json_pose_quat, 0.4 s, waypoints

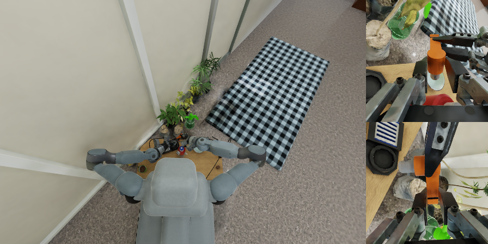R 444 -13 309, 47 55 -69, 57 40 71, 16. L 413 13 315, 60 -64 -49, -26 -73 63, 24. Camera -4 -20 1557, 42 -1 -91, 2 -100 2
{"right": {"position": [0.444, -0.013, 0.309], "rotation": [0.100, 0.391, 0.832, 0.381], "gripper": 0.016}, "left": {"position": [0.413, 0.013, 0.315], "rotation": [0.367, 0.863, -0.003, 0.346], "gripper": 0.024}}

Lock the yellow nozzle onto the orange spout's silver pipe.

{"right": {"position": [0.444, -0.014, 0.309], "rotation": [0.099, 0.393, 0.831, 0.381], "gripper": 0.026}, "left": {"position": [0.413, 0.014, 0.315], "rotation": [0.367, 0.863, -0.002, 0.347], "gripper": 0.000}}
